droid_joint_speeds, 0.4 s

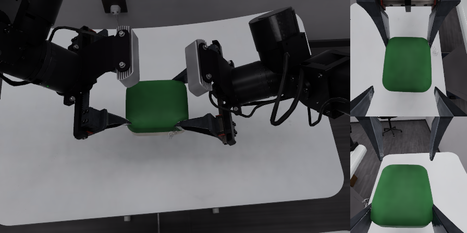R joints 23 95 51 -7 -55 -45, 292 -35 182, 1 90 -44, 100 -3 -4, 76. L joints -26 98 77 -50 34 60, 299 51 211, -4 -64 -77, -100 3 2, 87. Camera 73 -9 687, 36 -3 -93, -9 -100 0

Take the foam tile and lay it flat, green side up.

[-0.37, -0.11, -0.06, -0.42, -0.18, -0.45, 0.60, 0.20, -0.07, 0.27, -0.48, 0.06, 0.24, 0.00]
